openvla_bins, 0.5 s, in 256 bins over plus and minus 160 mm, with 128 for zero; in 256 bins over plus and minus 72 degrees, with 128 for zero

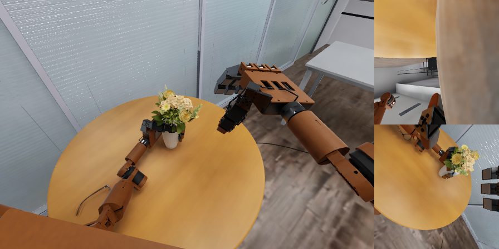R 121 -19 517, -34 76 56, -56 31 -76, 114, tips -128 -31 147, -227 -162 111, -204 -195 108, -177 -222 94. L -25 23 822, 86 35 -36, 36 8 93, 23, tips -135 64 124, -122 94 120, -94 117 120, -72 142 108. Base. Head 12 46. Camera 738, -2 -71 -71

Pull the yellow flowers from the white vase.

128 128 128 128 128 128 255 128 128 128 128 128 128 128 128 128 128 128 128 130 125 127 128 128 127 12 129 131 125 138 118 120 137 117 119 136 119 124 128 128 128 128 128
